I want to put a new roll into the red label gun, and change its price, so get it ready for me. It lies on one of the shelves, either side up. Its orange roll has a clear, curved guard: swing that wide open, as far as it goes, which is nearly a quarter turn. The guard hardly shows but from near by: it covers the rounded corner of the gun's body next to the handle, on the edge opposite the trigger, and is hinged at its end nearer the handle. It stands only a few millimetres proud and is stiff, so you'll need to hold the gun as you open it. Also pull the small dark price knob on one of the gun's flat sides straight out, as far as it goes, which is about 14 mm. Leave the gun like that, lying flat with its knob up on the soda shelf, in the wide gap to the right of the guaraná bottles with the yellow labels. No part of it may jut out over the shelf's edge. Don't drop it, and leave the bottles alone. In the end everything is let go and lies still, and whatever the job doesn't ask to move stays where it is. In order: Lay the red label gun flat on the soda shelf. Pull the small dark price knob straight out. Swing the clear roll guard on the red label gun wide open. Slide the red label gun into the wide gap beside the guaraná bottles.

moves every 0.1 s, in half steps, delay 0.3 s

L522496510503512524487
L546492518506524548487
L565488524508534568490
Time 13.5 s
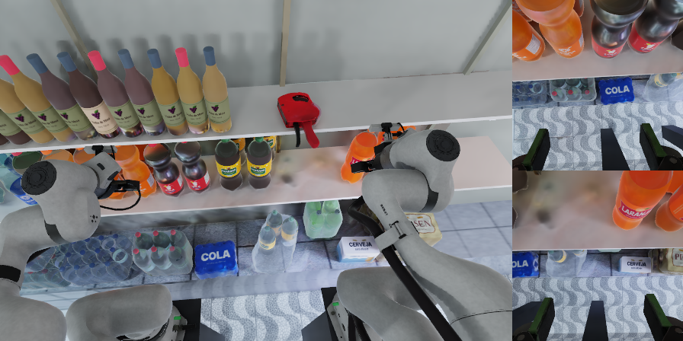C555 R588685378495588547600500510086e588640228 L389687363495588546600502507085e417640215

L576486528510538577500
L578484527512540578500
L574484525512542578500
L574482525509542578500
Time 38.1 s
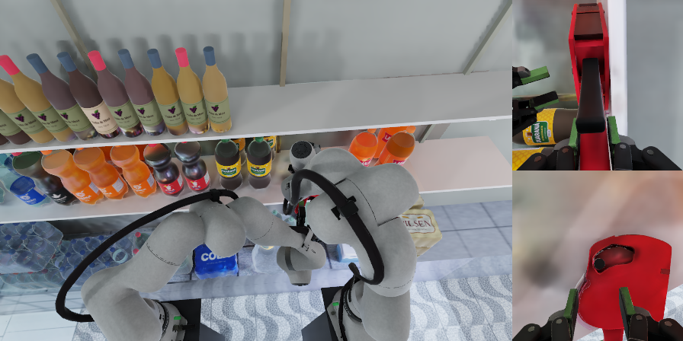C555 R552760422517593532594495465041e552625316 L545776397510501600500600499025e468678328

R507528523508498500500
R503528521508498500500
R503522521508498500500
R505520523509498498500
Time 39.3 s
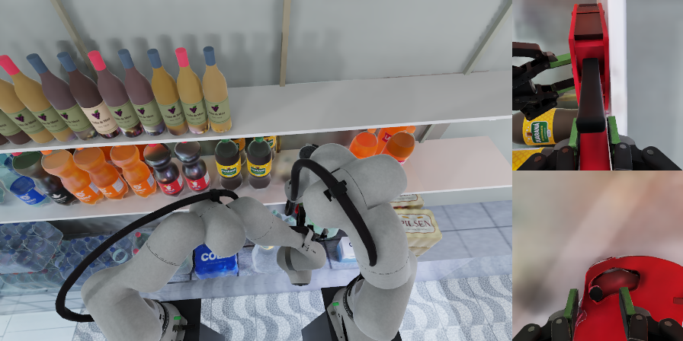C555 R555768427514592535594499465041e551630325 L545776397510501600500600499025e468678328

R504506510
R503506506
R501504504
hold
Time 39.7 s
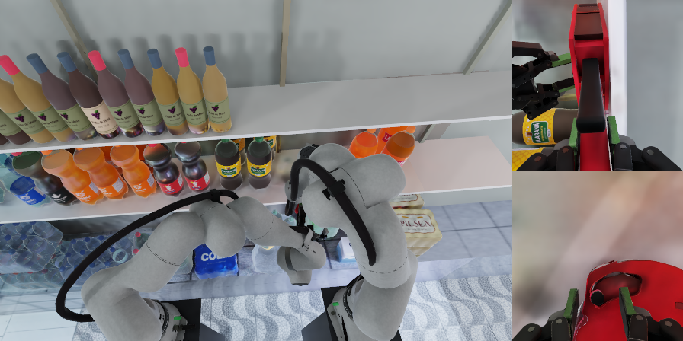C555 R555768428514592537594500465041e550631326 L545776397510501600500600499025e468678328

hold
hold
hold
hold
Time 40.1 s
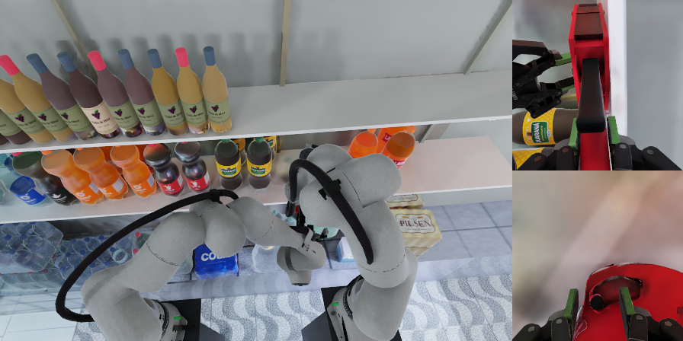C555 R555769428514591539594500466041e549632327 L545776397510501600500600499025e468678328

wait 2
R499498499500502500460
R499498499500502500460
R499498499500502500461
R499498499500500500471
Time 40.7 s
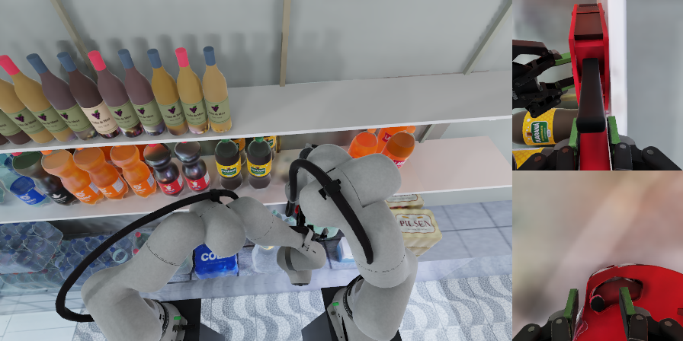C555 R555769429514591539594500466034e549632327 L545776397510501600500600499025e468678328

R499498499500500500480
R500498497499500499485
R500498497499500499486
R500498497499500499486
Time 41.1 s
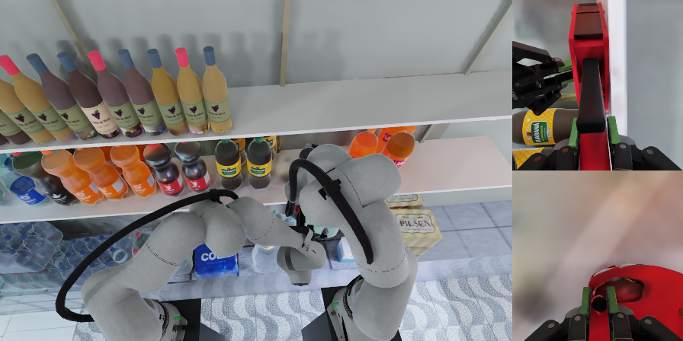C555 R555769429514591539594500466015e549632326 L545776397510501600500600499025e468678328

hold
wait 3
R502496496
R500492494
R500488494
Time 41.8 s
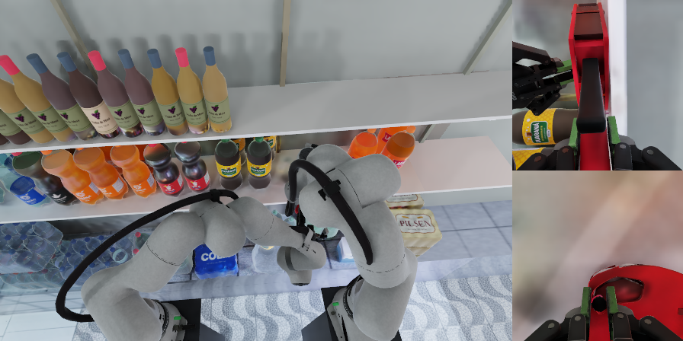C555 R555769429515591539594499466015e549632326 L545776397510501600500600499025e468678328

R500484494
R500480494
R500478494
R500476494
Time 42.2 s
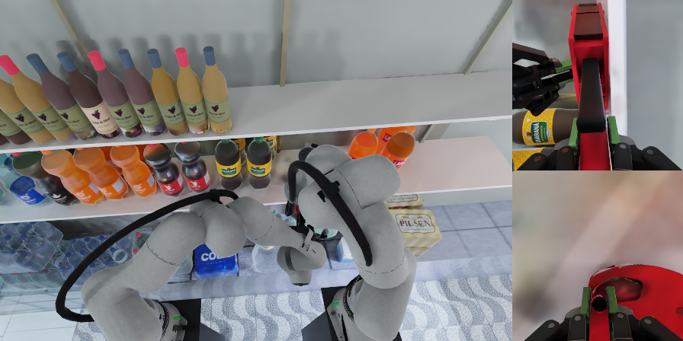C555 R555768429515591539594499466015e549631325 L545776397510501600500600499025e468678328

R502476493
R502480493
R502484493
R500486494
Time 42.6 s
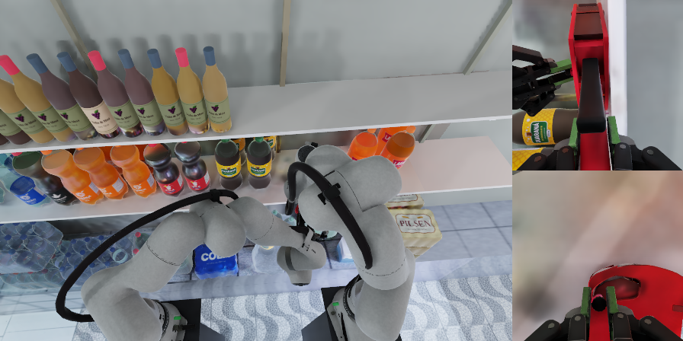C555 R555765429516591538594498466015e548631324 L545776397510501600500600499025e468678328

R499486496
R499488496
R499488496
R499488496
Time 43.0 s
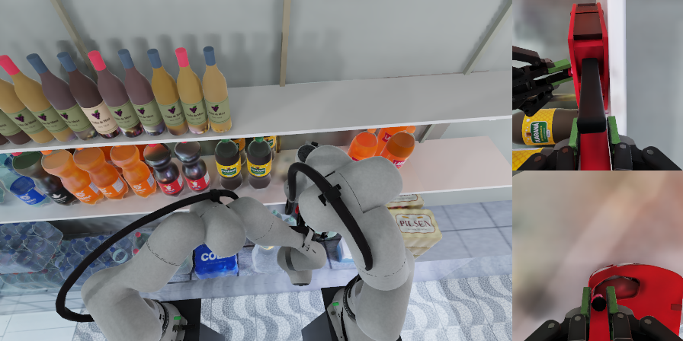C555 R555765428516591538594498466015e549630323 L545776397510501600500600499025e468678328

R499488496
R499490496 L496502501
R497492497 L494504503
R497494497 L494506503
L496508504
L494508505
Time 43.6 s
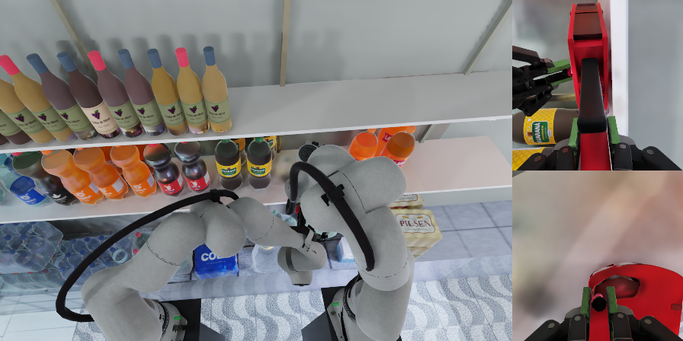C555 R556764428515591538594498466015e550629323 L546775396509500600501600500025e468678328

L494510505
L494510505
R497500500501502501514 L494510505
R497498500501502501514 L494510505
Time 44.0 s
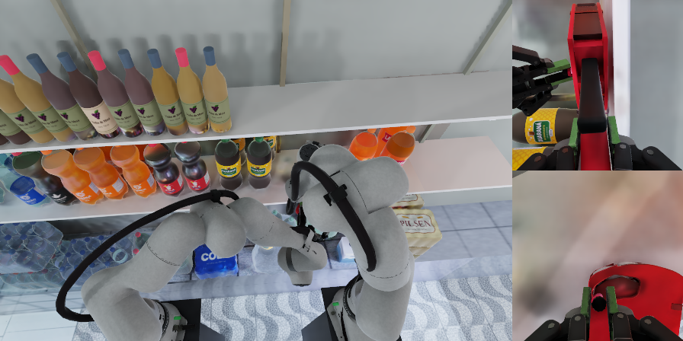C555 R556763428515591538594499466015e551629322 L546775396509500600501600500025e468678328

R497498500501502501514 L494510505
R500502497500500500507 L495500507
R497510484492500491500 L494496505
R490512474485500484500 L494490505
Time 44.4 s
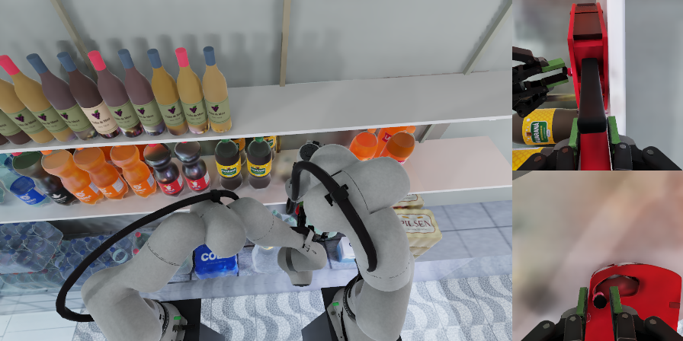C555 R555761428513591539594501465029e551628321 L546776396510501600500600499025e468678328

R482508468481500479500 L494486505
R476500470481500479500 L494480505
R478502482487500482500 L500480506
R485506492492500485500 L505480506
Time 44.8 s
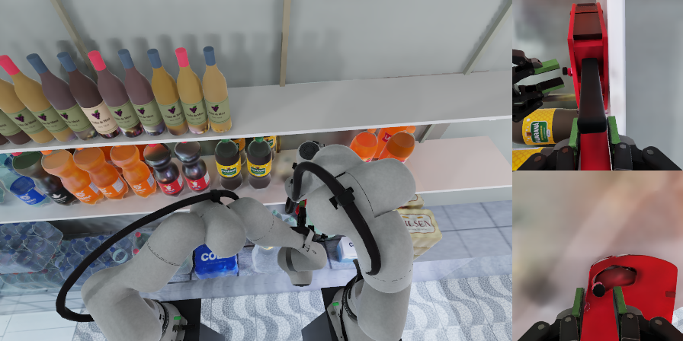C555 R553761423517593533594495466029e552627319 L546776396510501600500600499025e468678328

R507510502498500489500 L517480506
R526512508500500492500 L528480507
R539512510502500490500 L536482507
R546512509502500493500 L544482506
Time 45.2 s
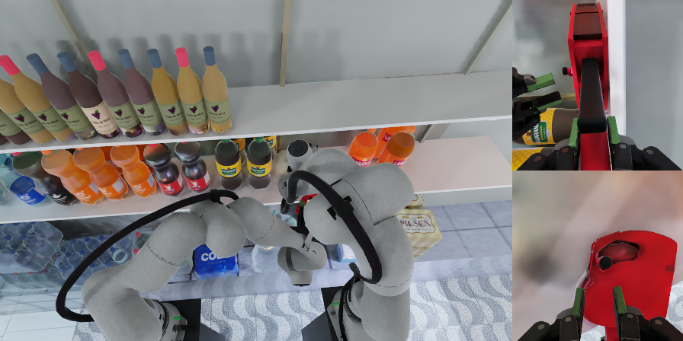C555 R550761419521594527594489467029e550626315 L546776397509501600501600499025e468679328

R542512511502498493471 L545482502
R536512513502496493472 L545482499
R526510514503496494474 L540482496
R521510514503496494484 L534482496506502503490
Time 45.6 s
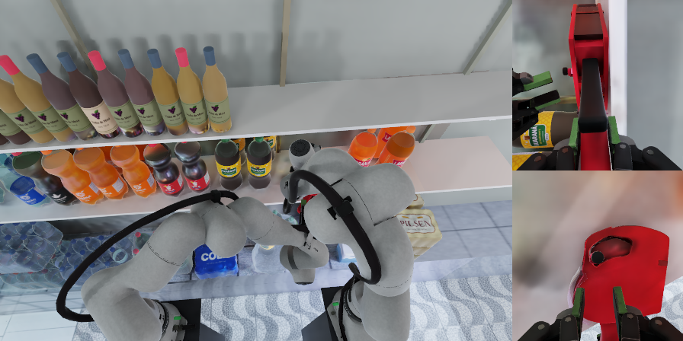C555 R554761419522594526593488465026e550626315 L549776398509502600501600498025e469680328

R516510515504494496493 L527482494506502503490
R512510516504494496500 L522482494504502504490
R510510518504494496500 L519482494504502504490
R509508516504494496500 L519482494504502504490
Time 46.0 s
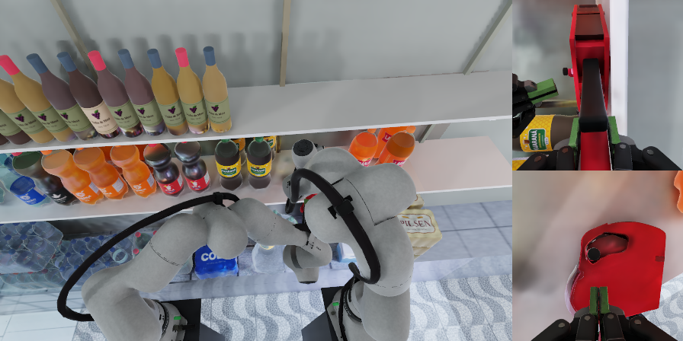C555 R557761418523594525593487464000e550626315 L551776398508502600502600498025e469681328

R509508516504494496500 L517482492504502504490
R508510515504496496500 L516482494504502504490
R506510513 L512484495
R504510510 L507484499
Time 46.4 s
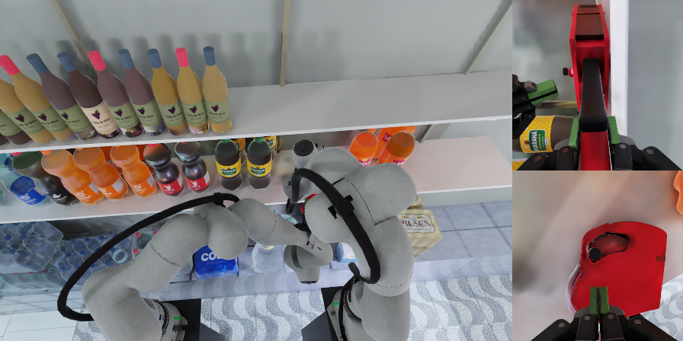C555 R557761419523594527593487466000e550626316 L553776398509502600501600498025e470682327

R500508506 L500486503
R498504504 L497486506
R497500506 L495488507
R497498506 L497488506
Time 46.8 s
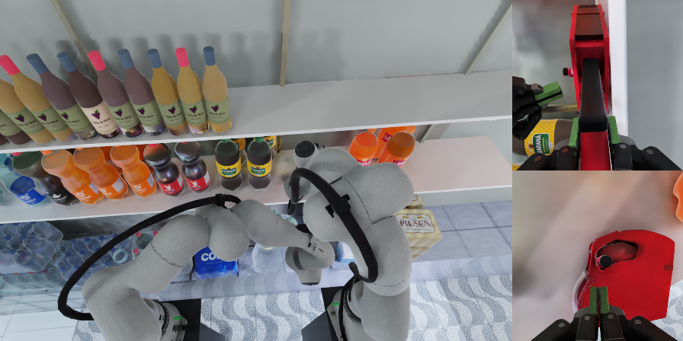C555 R558762420524593528593486467000e549627316 L554775397510502599499600498025e470682326

R497496506 L496490504
L496490501
L496492501
L497492500
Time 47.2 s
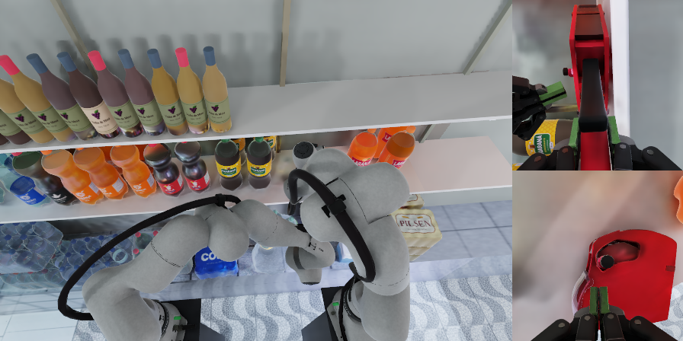C555 R558762421524593528593486467000e548627317 L554775398509501600499600499025e470682326

L497492500
L499492499
L497494497
L497496497
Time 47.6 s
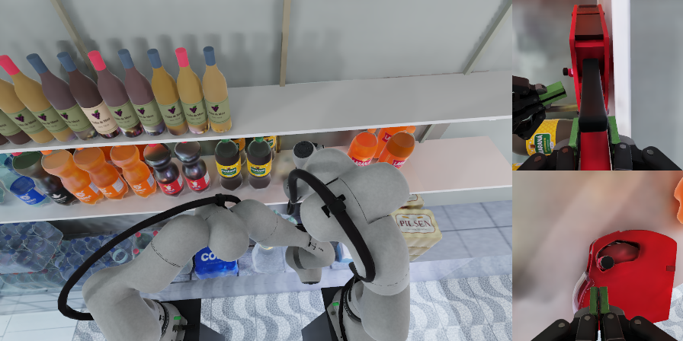C555 R558762421524593528593486467000e548627317 L554774398509501600499600499025e470682326

L497498497
L499500496
L499500496
L499500496
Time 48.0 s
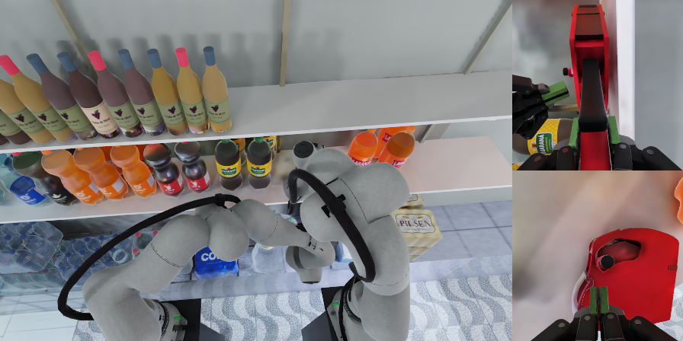C555 R558762421524593528593486466000e548627317 L554774398509501600499600499025e470682326

hold
hold
hold
hold
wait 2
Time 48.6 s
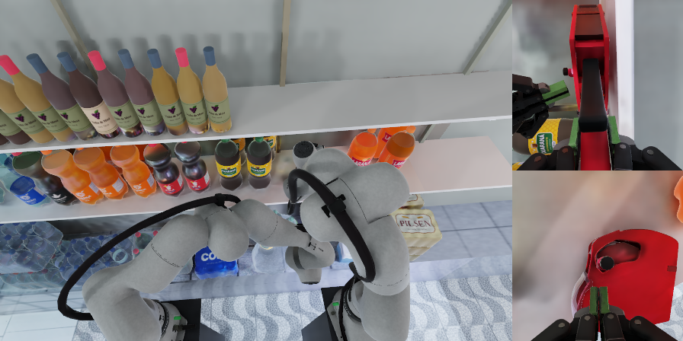C555 R558762421524593528593486466000e548627317 L554773398509501600499600499025e470681326

hold
R500502500
R500508500
R500512503
R501516504
R504516507
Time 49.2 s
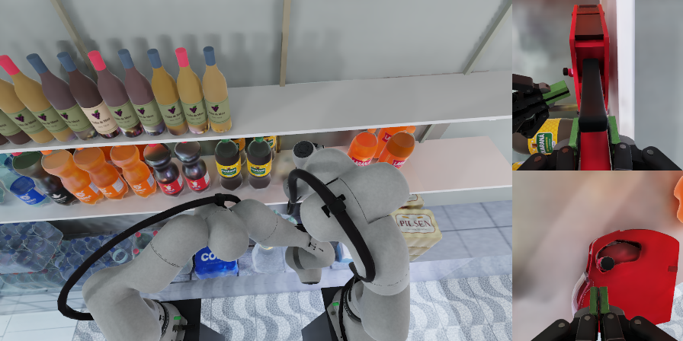C555 R558763420524593528593486466000e548627317 L554773397509501600500600499025e470681326

R505518509
R504518510
R504516513
R502516514504494499500
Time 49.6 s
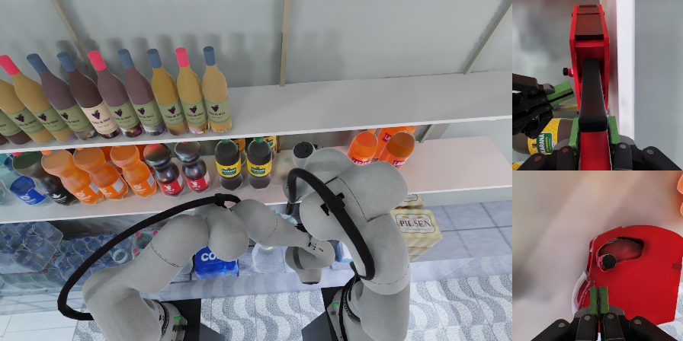C555 R558765420524594526593486465000e548628318 L554773397509501600500600499025e470681326

R503516516504494499500
R503516516504494499500
R503516516504494499500
R505514514504496499500
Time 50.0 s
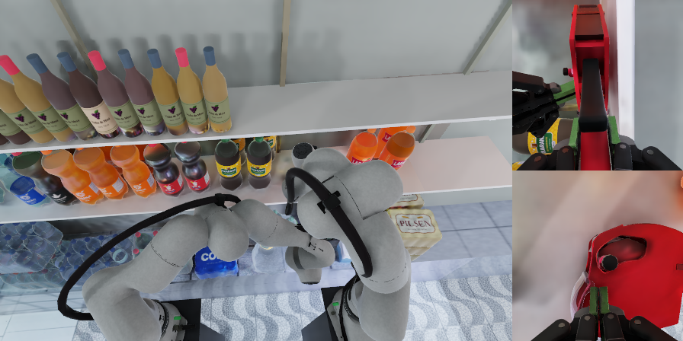C555 R558767420524594525593486465000e547629320 L554774397509501600500600499025e470681326

R506512513504496499500 L504496502
R505510512504496499500 L504496502
R505510512506496497500 L504496502
R499510511506496497500 L504496502
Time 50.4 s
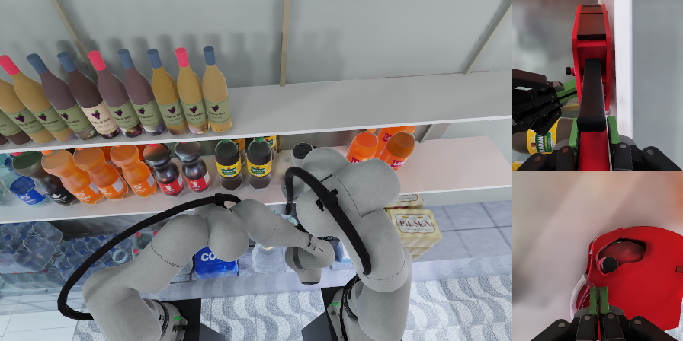C555 R558768421524594525593486466000e547630321 L553774397509501600500600499025e470681326

R494512511506496497500 L504496502
R488512511504496499500 L504496502
R485512511504496499500 L504496502
R481512509504496499500 L504496502
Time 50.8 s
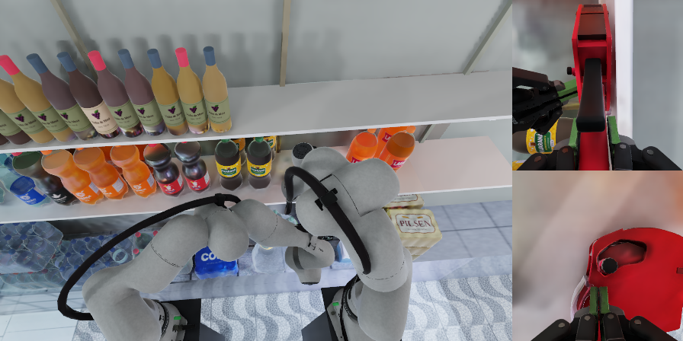C555 R557769421524594525593486466000e546631321 L553774397509501600500600499025e470681326

R481514506504496499500 L504498502
R480514505 L504498502
R480518502 L504498502
R479516500 L504498502
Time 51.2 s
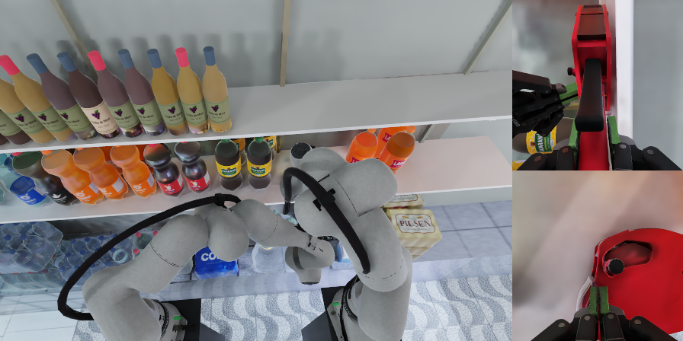C555 R555769422523594526593486466000e545631322 L553774397509501600500600499025e470681326

R479516498 L504498502
R479514495 L504498502
R479512492 L504498502
R481512491 L503498500
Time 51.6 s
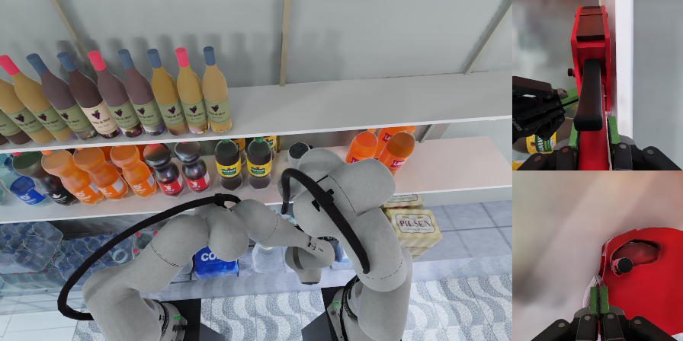C555 R553769423522594526594487467000e545632321 L553774397509501600500600499025e470681326

R479512489
R482514486
R482512486
R485512484
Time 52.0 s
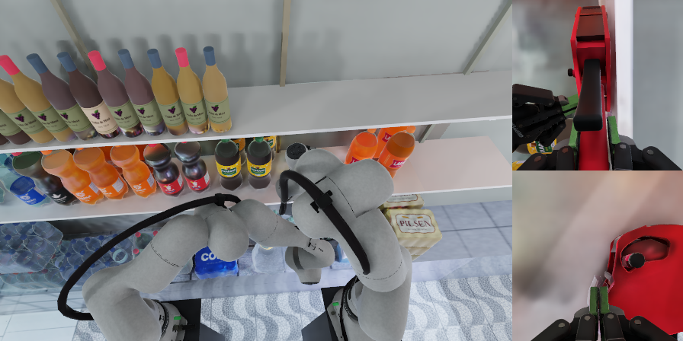C555 R550769422522594527594487468000e544632321 L554774397509501600500600499025e470681326

R488512484
R490512482
R491512481
R491512478
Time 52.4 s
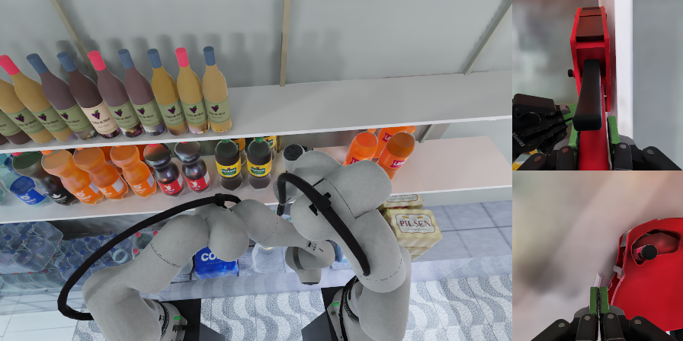C555 R547769421522594527594488468000e543632320 L554774397509501600500600499025e470681326

R493512477
R497512479
R502512479
R505510485 L494506500
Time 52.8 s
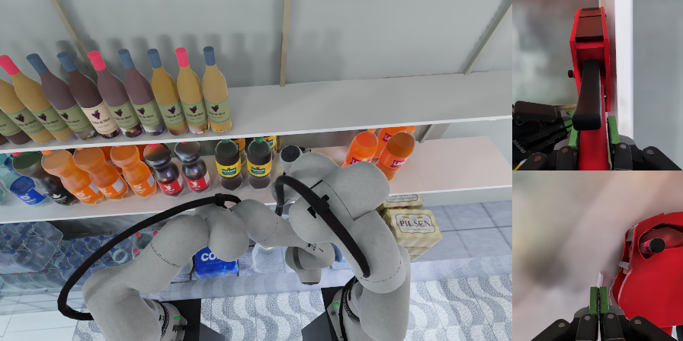C555 R544769421522594528594488468000e542632319 L554774397510501600499600499025e470681326

R508508490 L490516495
R500500500500500500500 L489518494
R500500500 L489518494
L487518495
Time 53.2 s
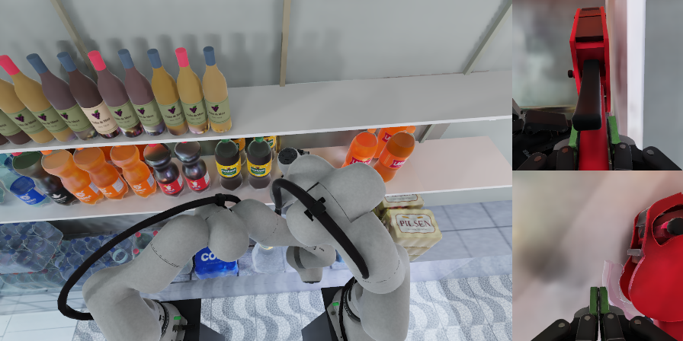C555 R544771419523594527594486468000e540633319 L555771398510499600500600501025e470681326

L489516497
L492512500
R503498503 L493508501
R504498502 L497504503
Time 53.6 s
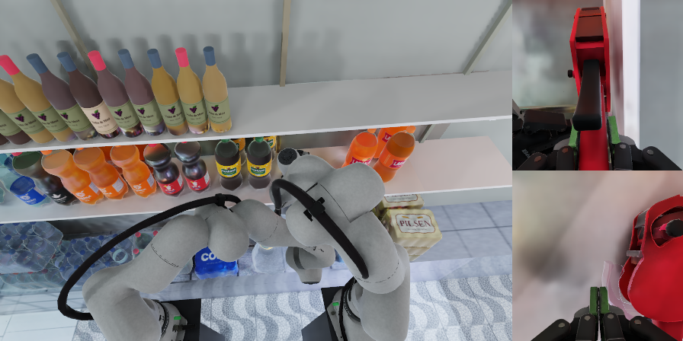C555 R544771418523594526594486468000e540633319 L555773397510499599499600501025e470681326

R504498502 L497502503
R504498502
R504498502
R504498502
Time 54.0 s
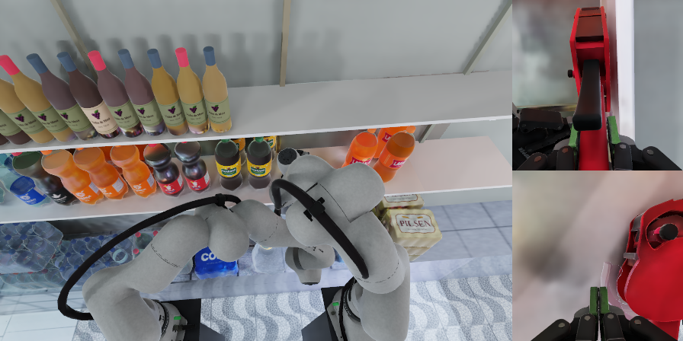C555 R544771418523594526594486468000e540633319 L554773397510500600499600500025e470681326

hold
hold
hold
hold
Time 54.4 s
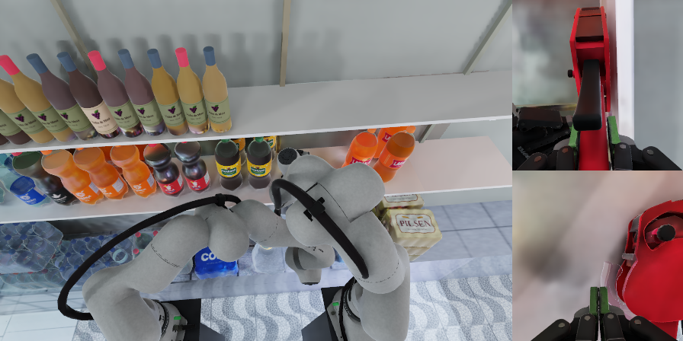C555 R544771418523594526594486468000e540633319 L554774397509500600499600500025e470681326

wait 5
R499492499 L501502501
R499484499 L501504501
R497474497 L501506501
R493468495 L503508500
R493466495 L503510497
R493466495499500501500 L504512496
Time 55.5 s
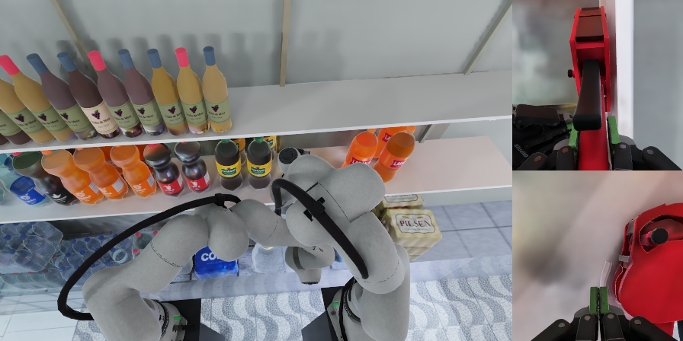C555 R545769420523593527594486468000e541632318 L553774398509501600500600499025e470681327

R505476512503502500500 L506512495
R517484528506504500500 L506510495
R526490541510506499500 L506510495
R533494554513508499500 L506510495
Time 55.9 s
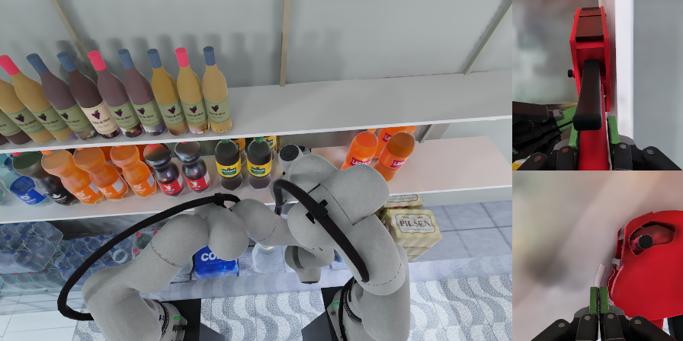C555 R546766421523593528593487466000e541631317 L553774398509501600500600499025e470681327

R534504561516508499500 L506510495
R532512562516506499500 L506510495
R518528546511504501500 L506510495
R503542530508502500500 L506510495
